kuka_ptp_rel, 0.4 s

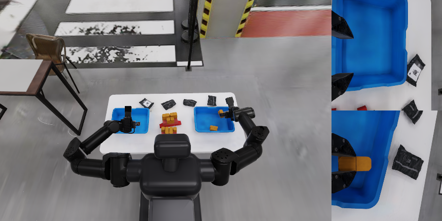R joints -57 -56 72 -63 -68 37 10, 569 -450 98, 49 11 -86, 24 -97 1, 25. L joints -29 67 -44 -118 110 37 56, 447 274 183, 50 0 -87, 0 -100 0, 61. Camera -197 2 1437, 52 2 -86, 0 -100 -2

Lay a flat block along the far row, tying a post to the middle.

R: PTP_REL {A1 0.01, A2 -3.43, A3 0.61, A4 -10.79, A5 0.47, A6 1.29, A7 -1.28}
R: GRIP(0.0)
L: GRIP(59.9)
